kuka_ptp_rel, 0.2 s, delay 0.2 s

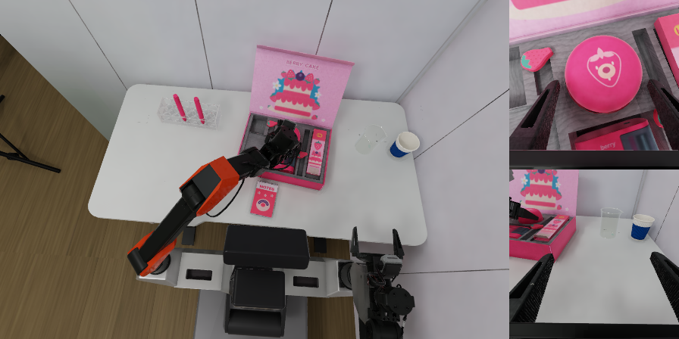R joints -1 -1 0 1 0 -4, 117 -332 149, 100 0 4, 0 -100 8, 100. L joints -49 140 -106 4 20 -16, 437 -82 75, 77 -32 -55, -39 -92 0, 91. Camera -35 13 907, 39 1 -92, 7 -100 2

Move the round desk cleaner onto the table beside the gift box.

L: PTP_REL {A1 0.16, A2 1.06, A3 -1.80, A4 0.72, A5 -0.16, A6 0.12}
L: GRIP(92.1)
